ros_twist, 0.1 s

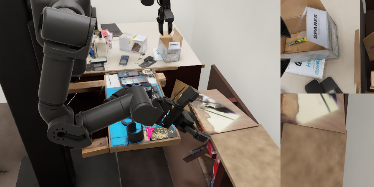R 470 -235 95, 79 11 -60, 14 -99 1, 108. L 476 516 185, 12 22 -97, -99 2 -12, 33. Camera 102 -937 836, 12 79 -60, 99 -15 0

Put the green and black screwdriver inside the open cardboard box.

right_twist: {linear: {x: 0.000, y: 0.000, z: 0.000}, angular: {x: 0.00, y: 0.00, z: 0.00}}
right_gripper: {position: 0.108}
left_twist: {linear: {x: -0.074, y: -0.119, z: -0.006}, angular: {x: -0.08, y: 0.08, z: -0.22}}
left_gripper: {position: 0.034}
